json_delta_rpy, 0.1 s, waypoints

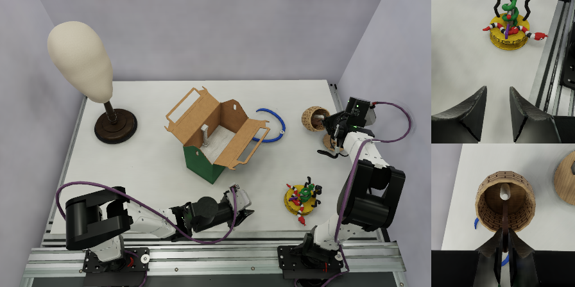R 441 -412 142, 75 -19 -64, -65 -42 -64, 7. L 136 -113 109, 37 -90 -21, -93 -38 -1, 30. Camera -154 3 952, 53 -1 -85, -1 -100 1

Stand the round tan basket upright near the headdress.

{"right": {"position": {"x": -55.7, "y": -4.9, "z": 27.7}, "rotation": {"roll": -9.8, "pitch": 9.6, "yaw": 19.4}, "grip": 0.00}, "left": {"position": {"x": 0.8, "y": 0.5, "z": -0.8}, "rotation": {"roll": -0.1, "pitch": 0.0, "yaw": 0.2}}}
